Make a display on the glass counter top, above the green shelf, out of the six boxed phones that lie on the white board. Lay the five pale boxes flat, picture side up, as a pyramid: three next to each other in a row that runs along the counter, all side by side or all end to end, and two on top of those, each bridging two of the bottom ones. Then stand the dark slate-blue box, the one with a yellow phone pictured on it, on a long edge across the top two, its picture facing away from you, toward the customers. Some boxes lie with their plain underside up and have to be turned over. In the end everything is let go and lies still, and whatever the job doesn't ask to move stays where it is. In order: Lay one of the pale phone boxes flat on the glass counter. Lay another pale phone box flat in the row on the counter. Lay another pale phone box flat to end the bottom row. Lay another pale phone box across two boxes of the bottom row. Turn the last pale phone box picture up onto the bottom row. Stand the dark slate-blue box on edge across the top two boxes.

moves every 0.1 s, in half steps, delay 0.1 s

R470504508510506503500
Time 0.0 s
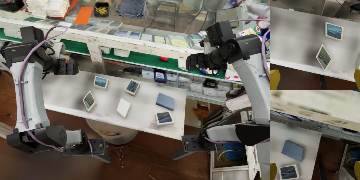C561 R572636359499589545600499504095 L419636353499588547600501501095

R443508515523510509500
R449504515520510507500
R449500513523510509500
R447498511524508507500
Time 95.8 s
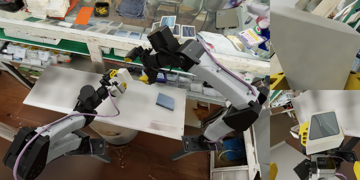C561 R496629348430568521559572462094 L482651356567495574554573457062

L500460502514498491490
L500462502514498493490
L500462502512500493490
L500462500512500493490
L500462502512500493490
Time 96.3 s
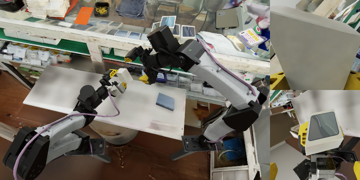C561 R496629348430568521559572462094 L482650356567494574554573458062

L498464502512498493490
L498466502512498493490
L498466500512498493490
L498466502512498493490
L498466502512498493490
L500466500512498493490
L498466500512498493490
L500466500512498493490
L500466500512500493490
L500466500512500493490
L500466500512500493490
L498466502512498493490
L498466502512498493490
L498468502512498493490
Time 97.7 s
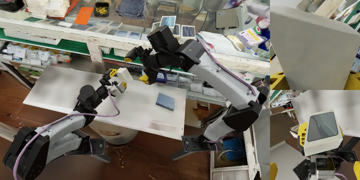C561 R496629348430568521559572462094 L482650356567493574554573458062

L500470502510498493490
L500472502510500493490
L500474502508500496490
L500476500508500496490
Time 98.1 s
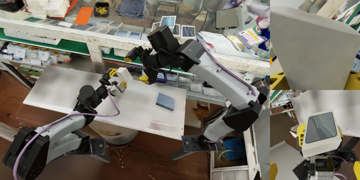C561 R496629348430568521559572462094 L482649356567492574555573459062

L500478502508498496490
L500478502508498496490
L500478502508498496490
R495504510502502502500 L500478500508500496490
R491508521502504506500 L500480500508500496490
R483518521502504504500 L500480500508500496490
R477528521 L500480502506498496490
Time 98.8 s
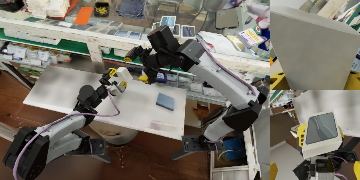C561 R496629348429567521558573463094 L482648356566491574555573460062

R475536519 L500480502506498496490
R471538518 L500480502506498496490
R471534516 L500480500506500496490
R471532516 L500480500506500496490
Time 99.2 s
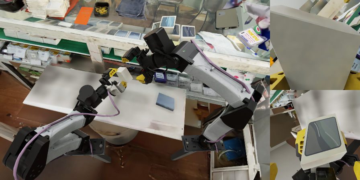C561 R493633351429567521558573462094 L482648356566491574555573460062

R471532512 L500480500506500496490
R475532511 L500480502506500496490
R478530509 L500480502506498496490
R486522509 L500482502506498496490
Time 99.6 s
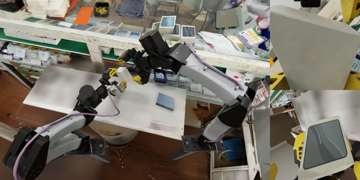C561 R489636352429567521557573463094 L482648357566491575555573460062

R486526505498504498500 L502480500506500496490
R484532503 L502482498506502496490
R482538503496502496500 L504480498506502496490
R480540501496500496500 L504480498508502496490
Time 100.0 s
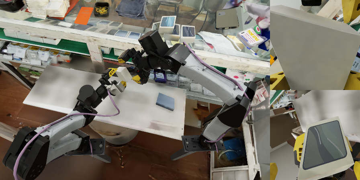C561 R489636353429567522557573462094 L481649357565492576555573460062

R482538499496500496500 L506478496508504496490
R484534499 L508474494510504495490
R486534497 L508472494510504493490
R486532497 L508472494510504493490
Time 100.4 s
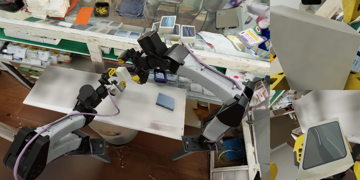C561 R488637353429567523557573462094 L481649357564493576555573460062

R486532497 L506472494510504493490
R486532497 L508472494510504493490
R486532497 L508472494510504493490
R486532497 L508472494510504493490
R488530495 L508470494512504493490
R488524493 L508464492514506493490
R489520491494498498500 L510460491516506491490
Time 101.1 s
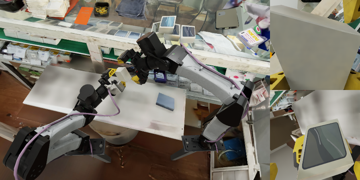C561 R488638354430567524557573462094 L480651358563495577555573459062

R489518491494498498500 L509460489516508491490
R489518491494498498500 L509460489516508491490
R501512486494498498500 L509460489516508491490
R511508481494498498500 L509460489516508491490
R519504479494496498500 L511460489516508491490
R525500475494496498500 L509458489516508491490
R523490481 L506468494512504493490
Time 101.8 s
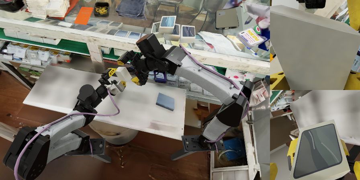C561 R488641353431569522558571461094 L481649357565491576556573460062

R521478485 L502488498
R515478489
R512480493 L500506502
R506482496 L500508502
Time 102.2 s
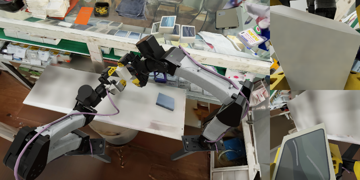C561 R488642352431570521559570460094 L482645357566486574557573463062

R502484496 L500508502
R498486498 L500508502
R494488502 L498510504
R490490507 L498510504496496502490
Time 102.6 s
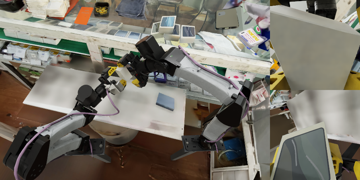C561 R488643352431570520560570460094 L482645356566486573557574463062

R490488509 L498510504496496502490
R494480506504502506500 L498510504496496502490
R500474504504502506500 L498510504496496502490
R502472504504502506500 L498510504
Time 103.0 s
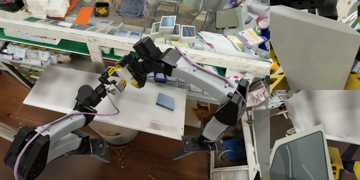C561 R486645352432571519560569460094 L482645356567486573557574463062

R504472504504502506500 L498510502
R504472504504502506500 L498510504
R504472504504502506500 L496510504496496502490
R504472504504502506500 L496510504496496502490
R504472504504502506500 L496510504496496502490
R504474504504502506500 L496510504496496502490
R504474504504502506500 L496510504496496502490
R504476504504502504500 L496510504
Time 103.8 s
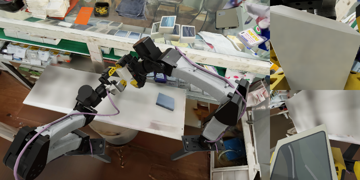C561 R486644352431570520560570460094 L482645356567486573557573463062

R504478502 L496508504
R504478502 L498506502
R506484502
R506486500
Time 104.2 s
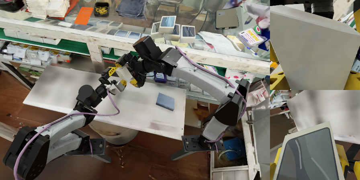C561 R486643352431569520559570460094 L482646357566488574556573462062

R506486500
R506486500
R506486500
R506486502
R506486502
R506486500
R506486500
R506488500
R506488500
R506488500
R508480500
R510472499
R510474497500502502460
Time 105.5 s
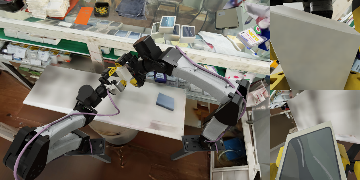C561 R485641353430568521558571461094 L482646357566488574556573462062

R510486497500502500460
R512498495498502498471
R508494498500500500483 L502504500
R508494498500500500483 L502504500
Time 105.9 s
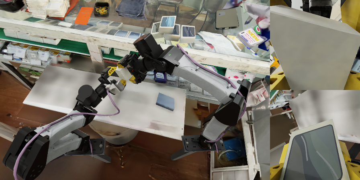C561 R486640353430568521558571461064 L481645357565487575557573463062

R508494498498500500483 L502504500
R508494498 L502504500
R508494498 L502504500
R506494496 L502504498
R506494496 L502504498
R506494496 L502504498
R506494496 L502504500
R506494496 L502504500
R506494496 L502504500
R506494496 L502504498
R506496496 L502506498
R506496496 L502506498
R506496496 L502506498
R506498496 L502506500
R506498496 L500506500
R506496496 L500506500
R506496496 L502506500
R506498496 L502506498
R506498496 L502506498
R506498496 L502506500
R506496496 L502506500
R504498496 L500506500
R504498496 L500506500
R504498496 L500506500
R504498496 L502506498
R504498496 L502506498
R504496496 L502506498498502502533
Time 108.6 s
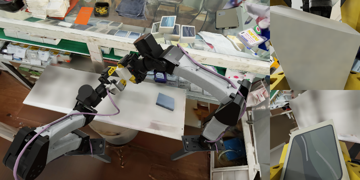C561 R486640352430569521558571461064 L482645357565487575557573463062

R504498498 L502506500498500502533
R502496500 L502510500496500502524
R492486506506500508490 L500524502492500502500
R492486506506500508490 L498524504492498502500
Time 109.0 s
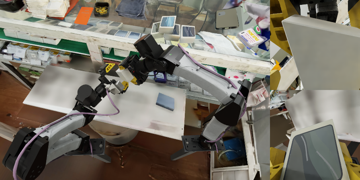C561 R487642351433571519560568459064 L482643356566484573557574464093

R492486506506500508490 L498524504492498502500
R490488509506500506490 L498526504490498505500
R490490509506500506490 L498530506490498505500
R490492509506500506490 L487552487482500509500
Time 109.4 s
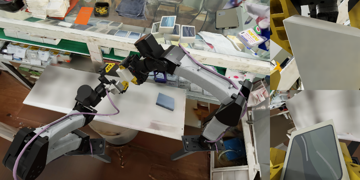C561 R488641351432571519560569459064 L482642356567483573557574465093

R490492509506500506490 L478572467475504513500
R490492509506500506490 L474586457471506516500
R517490513514502491490 L466596458465506522500
R545486517521504479490 L466604462458506528500
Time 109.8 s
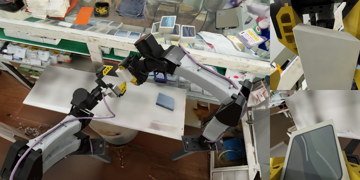C561 R488641350433572517561567458064 L479640349569482570556575465094

R565464522531504474490 L485620477448510535500
R570432530539504478490 L509638489436516540500
R554422533539502488490 L520638505436514536500
R556416533541502488490 L518638507436512536500
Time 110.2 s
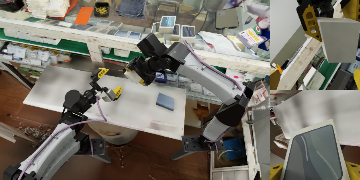C561 R498641350445581522570559460064 L477641345572491569548578460094

R558420533541502484490 L514630503440512535500
R552432533539502484490 L512614499446512533500
R556430537539502482490 L514610497448512533500
R562428539541504482490 L516612493446512533500
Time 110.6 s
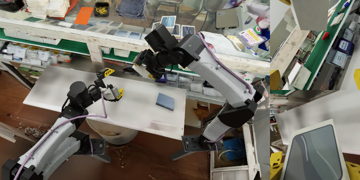C561 R507632351453582532576557467064 L480647347576510565536576446094

R558430539539504482490 L514610491448512533500
R558428541541504482490 L517606487448512533500
R562424541541502482490 L521610481446514533500
R558426541541502482490 L521604479450514533500
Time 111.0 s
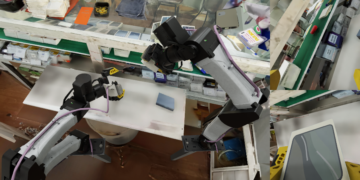C561 R516623352461582542581553473064 L482653350576527559525572435094

R559424547543504482490 L521606481448514533500
R557424553543504482490 L523608479448514535500
R553424555543504482490 L523606477450512535500
R554432569543506480490 L525608475450512537500
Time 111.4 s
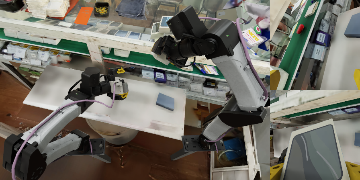C561 R527612354466577553584550481064 L488657351577541549513566426094

R551446581541508474490 L527608474448512539500
R539464586537508474490 L523604475450510539500
R539472596536508470490 L526608472450512541500
R542472600536508470490 L528610468450512543500
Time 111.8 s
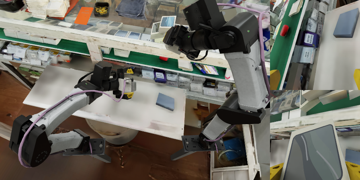C561 R537605360474572564588544485064 L496662352575554538501557418094

R538470600536508472490 L526606468452512541500
R536470608538510472490 L524606467450512543500
R535472616540510472490 L524606465450512545500
R531474614539510474490 L522600465452512543500
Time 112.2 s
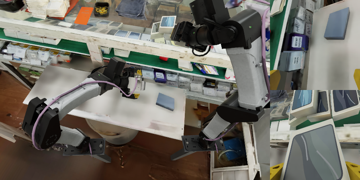C561 R546604368486570570594532486064 L506667354570566526489547413094

R537478616539510474490 L522606461451512547500
R541470616541510474490 L518606457449512549500
R540470610541512474490 L516602457451512549500
R542466606543512474490 L520604457451514549500
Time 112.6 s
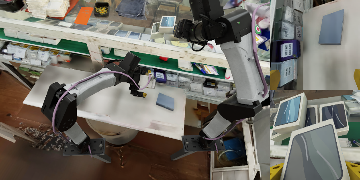C561 R554609381499568574597517485064 L518673356563576513476535409094

R544466606543512476490 L522604459449514551500
R539464594541512480490 L514596459453514549500
R537460586539512482490 L512602457455512547500
R532454578539512484490 L505602456458510544500
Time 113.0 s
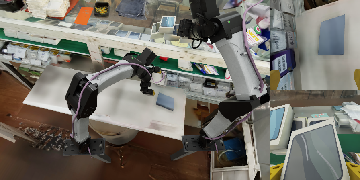C561 R559613389508564576599507484064 L529677358557582502468525409094

R530454572537510486490 L508600459460510542500
R526456563533510490490 L492594456464508538500
R521460557532510492490 L479596451466506536500
R517460551530510492490 L469596448468504536500
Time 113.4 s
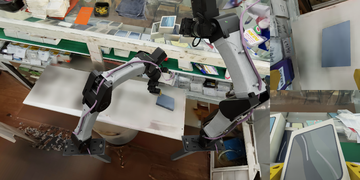C561 R563613395513560579599501484064 L537683360551586495462517409094

R515464551530510494490 L473592451470504534500
R517464547528512494490 L473592451472502532500
R515464547528512496490 L469590452472502532500
R514460541528510496490 L463586452472502532500
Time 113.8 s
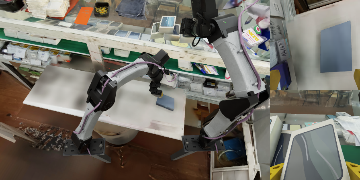C561 R563614396514559579599498483064 L540686359550587493461515409094

R510462541526510499490 L463586454474500530500
R510462539526510499490 L461586452472500530500
R508460538526510499490 L461588450472500530500
R508460538526510499490 L459590448472500532500
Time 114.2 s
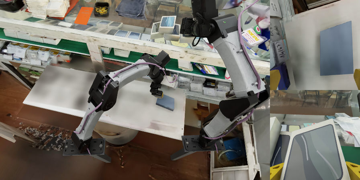C561 R564614397515559580599498483064 L541688359549587493460515410094

R508460538526510499490 L457588448472500532500
R508460538526510499490 L457582450472500530500
R508460538526510499490 L455578452474500530500
R506462536524508501490 L453578453474500530500
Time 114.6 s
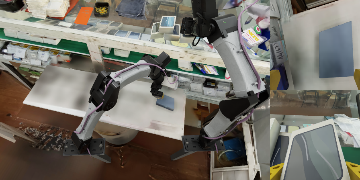C561 R564614397516558580598497482064 L541689359549587492459515410094

R504466534522508501490 L453578453472500530500
R502468534522506503490 L453578453472500530500
R504468534522506503490 L453578451472500530500
R502468534522506503490 L453578451472500530500
R502468532522506503490 L453578451472500530500
R500468532522506501490 L453578451472500530500
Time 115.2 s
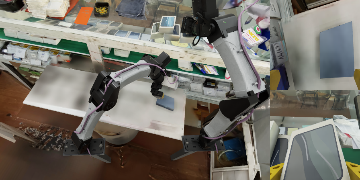C561 R565613397517557581598497482064 L541689359549587492459515410094

R502470532522506501490 L453578451472500530500
R502468532522506501490 L453572453474500530500
R502468530520506503490 L460552458477500525500
R502466530522506503490 L472522470485498517500
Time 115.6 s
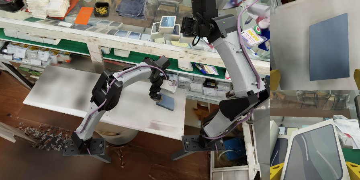C561 R565614398517557581598496482064 L538698355541590485458504409094

R502466530522506503490 L479504479491498511500
R502466530522506503490 L481502483492498508500
R502466530522506503490 L481502483492498508500
R502466530522506503490 L481500483492500508500
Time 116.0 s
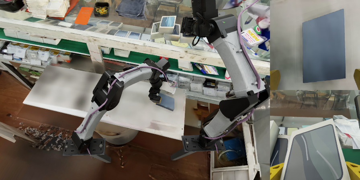C561 R565614398517557581598496482064 L538699355540590484459503409094

R502468528520506503490 L481498485492500508500
R499470524518504503490 L483498485492500508500
R499476520514504503490 L483498485492500508500
R497480518512502503490 L483498487494500506500
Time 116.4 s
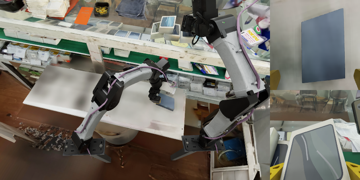C561 R565612399519553583598497480064 L538699355540590484459503409094

R497482516512502503490 L483498487494500506500
R495482516510500503490 L483498487494500506500
R495482516510500503490 L483498485492500508500
R495482516510500503490 L483498485492500508500
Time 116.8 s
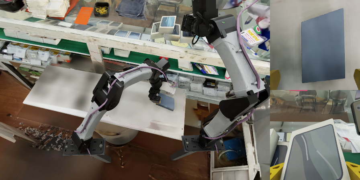C561 R566612400519553583598497479064 L537699355540590484459502409094

R495482516510500503490 L485498487494500506500
R495482516510500503490 L487496489496500504500
R495482516510500503490 L489496491496500504500
R495482516510500503490 L487496491496500504500
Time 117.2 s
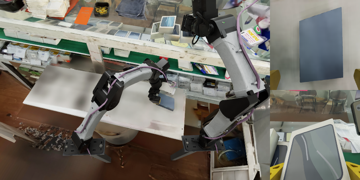C561 R566612400519553583598497479064 L537700354539591483459501409094

R495484514510500503490 L489494491496500504500
R495488512508500504490 L489494491
R496492508 L489494491
R498496506 L489494491
